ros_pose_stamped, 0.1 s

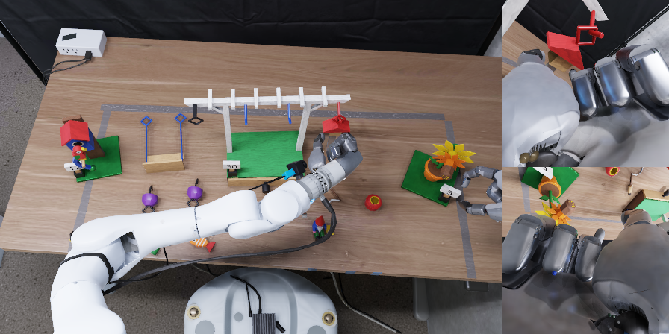R 399 -405 275, 11 52 -85, -97 26 3, 34, tips -48 -144 236, -44 -184 235, -20 -146 137, 1 -146 132, 19 -154 122. L 564 -147 215, 99 7 -13, 8 -100 3, 46, tips -39 142 234, -37 197 235, -8 146 136, 12 148 131, 31 153 121. Camera 26 25 1133, 43 2 -90, 5 -100 0
right_pose: {position: {x: 0.3990, y: -0.4052, z: 0.2748}, orientation: {x: -0.582, y: 0.766, z: 0.178, w: 0.209}}
right_gripper: {position: 0.0338}
right_thumb: {thumb_x: -0.0475, thumb_y: -0.1441, thumb_z: 0.2357}
right_index: {index_x: -0.0440, index_y: -0.1841, index_z: 0.2355}
right_middle: {middle_x: -0.0203, middle_y: -0.1457, middle_z: 0.1371}
right_ring: {ring_x: 0.0006, ring_y: -0.1462, ring_z: 0.1316}
right_little: {little_x: 0.0195, little_y: -0.1537, little_z: 0.1220}
left_pose: {position: {x: 0.5637, y: -0.1469, z: 0.2153}, orientation: {x: -0.750, y: -0.040, z: -0.660, w: 0.014}}
left_gripper: {position: 0.0459}
left_thumb: {thumb_x: -0.0385, thumb_y: 0.1422, thumb_z: 0.2344}
left_index: {index_x: -0.0370, index_y: 0.1975, index_z: 0.2354}
left_middle: {middle_x: -0.0078, middle_y: 0.1461, middle_z: 0.1362}
left_ring: {ring_x: 0.0124, ring_y: 0.1479, ring_z: 0.1305}
left_little: {little_x: 0.0310, little_y: 0.1535, little_z: 0.1207}

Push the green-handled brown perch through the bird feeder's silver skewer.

right_pose: {position: {x: 0.3949, y: -0.3764, z: 0.2647}, orientation: {x: -0.605, y: 0.749, z: 0.182, w: 0.202}}
right_gripper: {position: 0.0348}
right_thumb: {thumb_x: -0.0474, thumb_y: -0.1444, thumb_z: 0.2356}
right_index: {index_x: -0.0438, index_y: -0.1835, index_z: 0.2353}
left_pose: {position: {x: 0.5329, y: -0.1499, z: 0.2179}, orientation: {x: -0.752, y: -0.039, z: -0.657, w: 0.009}}
left_gripper: {position: 0.0487}
left_thumb: {thumb_x: -0.0385, thumb_y: 0.1423, thumb_z: 0.2344}
left_index: {index_x: -0.0370, index_y: 0.1973, index_z: 0.2354}
left_middle: {middle_x: -0.0079, middle_y: 0.1462, middle_z: 0.1361}
left_ring: {ring_x: 0.0125, ring_y: 0.1478, ring_z: 0.1306}
